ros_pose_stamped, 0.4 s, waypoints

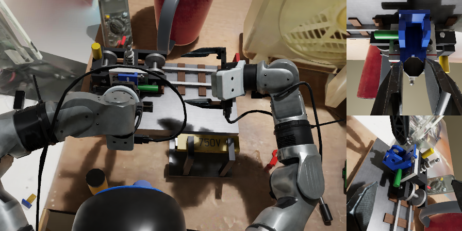R 359 -97 174, 21 91 -37, 75 9 66, 81. L 350 20 145, 69 -6 -73, 8 100 -1, 19. Camera -3 -2 716, 46 -10 -88, -5 -99 9
right_pose: {position: {x: 0.3589, y: -0.0966, z: 0.1740}, orientation: {x: -0.401, y: -0.723, z: -0.541, w: 0.156}}
right_gripper: {position: 0.0811}
left_pose: {position: {x: 0.3496, y: 0.0200, z: 0.1447}, orientation: {x: 0.035, y: 0.928, z: -0.019, w: 0.370}}
left_gripper: {position: 0.0193}

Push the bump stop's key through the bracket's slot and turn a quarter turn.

right_gripper: {position: 0.0821}
left_pose: {position: {x: 0.3522, y: 0.0204, z: 0.1380}, orientation: {x: 0.033, y: 0.928, z: -0.021, w: 0.370}}
left_gripper: {position: 0.0000}
